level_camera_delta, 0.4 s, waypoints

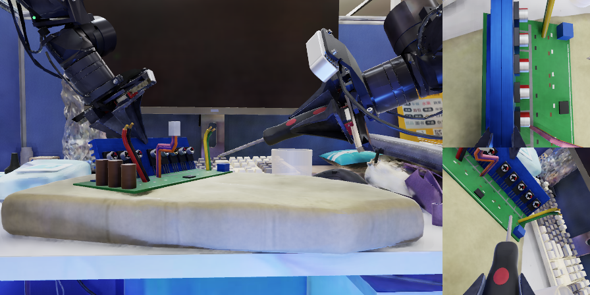R 110 -14 454, -81 36 46, 10 -69 72, 26. L -136 13 522, 52 80 29, 80 -33 -50, 16. Camera 123, 0 5 100, 100 0 0

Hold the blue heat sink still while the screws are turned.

R499514460428532545474 L506505491497503500484
